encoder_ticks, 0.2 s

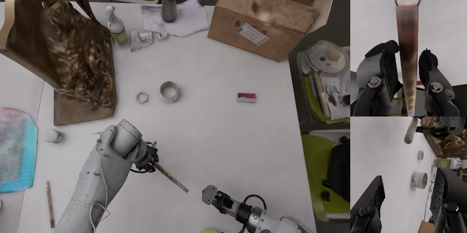R joints -68 -44 47 -118 -131 -30 -9, 376 -4 188, 40 82 -40, 36 26 89, 52. L joints 0 -70 23 -40 -62 57 -62, 491 181 105, -24 -27 -93, 76 -65 -1, 20. Camera 461 99 940, 25 -1 -97, -3 -100 0
1275,1544,2578,708,552,1709,1951,52,2051,1248,2314,1589,1338,2699,1343,20

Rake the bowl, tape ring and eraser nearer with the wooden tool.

1302,1533,2556,714,525,1695,1935,45,2051,1247,2313,1594,1329,2699,1344,0
